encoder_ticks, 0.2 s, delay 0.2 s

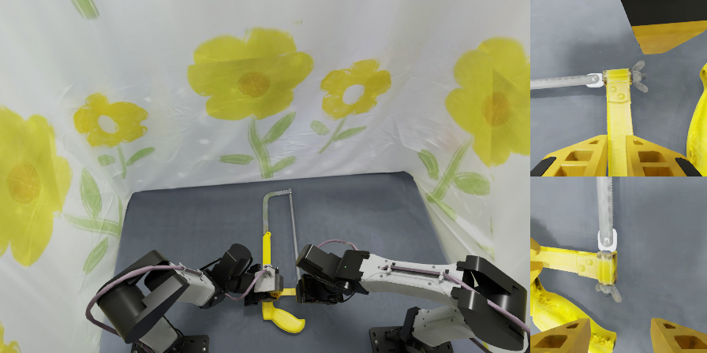R joints 60 82 42 -35 -9 61, 113 -61 54, -1 30 -95, 0 -95 -30, 37. L joints -45 93 18 31 38 32, 142 24 30, -4 -83 -56, -100 6 -2, 10. Camera -107 47 950, 57 0 -82, -4 -100 -2
2726,2980,2528,1647,1946,2737,37,1531,3110,2254,2397,2481,2413,10

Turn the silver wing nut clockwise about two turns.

2680,2873,2567,1492,1933,2694,43,1518,3059,2312,2229,2419,2404,10
